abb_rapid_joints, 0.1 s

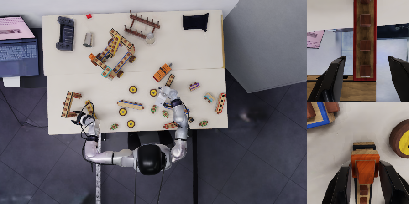R joints -91 -25 89 67 2 -46 70, 354 -103 44, -2 3 -100, 52 86 1, 31. L joints -35 93 -59 1 55 23 -60, 258 471 102, 28 82 -50, -95 32 -1, 50. Camera 240 -24 1505, 5 -1 -100, -9 -100 0
T_ROB_R: MoveAbsJ [-91.0,-25.0,89.1,67.3,2.0,-45.6,70.4], vmax, fine, tool0;
T_ROB_R: g_MoveTo 30.6;
T_ROB_L: MoveAbsJ [-35.1,93.2,-58.5,1.2,55.1,23.5,-59.8], vmax, fine, tool0;
T_ROB_L: g_MoveTo 50.5;

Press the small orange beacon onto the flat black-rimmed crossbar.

T_ROB_R: MoveAbsJ [-90.5,-25.4,89.4,66.1,1.5,-44.8,69.9], vmax, fine, tool0;
T_ROB_R: g_MoveTo 0.0;
T_ROB_L: g_MoveTo 51.5;
